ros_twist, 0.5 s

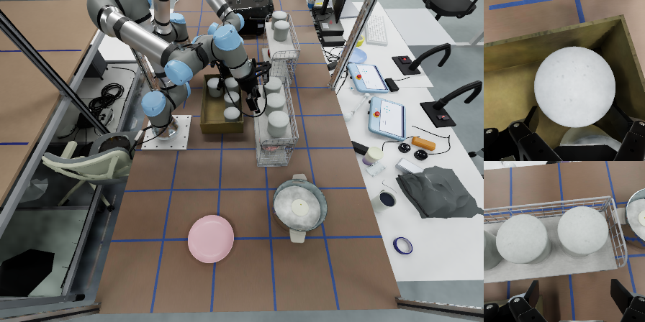R 498 -484 337, 37 -3 -93, -8 -100 0, 87. L 291 -59 74, -37 7 -93, 19 98 0, 87. Camera 427 -1134 1008, 0 49 -87, 100 -1 -1

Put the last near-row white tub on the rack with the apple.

right_twist: {linear: {x: 0.000, y: 0.000, z: 0.000}, angular: {x: 0.00, y: 0.00, z: 0.00}}
right_gripper: {position: 0.088}
left_twist: {linear: {x: -0.005, y: 0.001, z: -0.011}, angular: {x: 0.00, y: 0.00, z: 0.00}}
left_gripper: {position: 0.088}
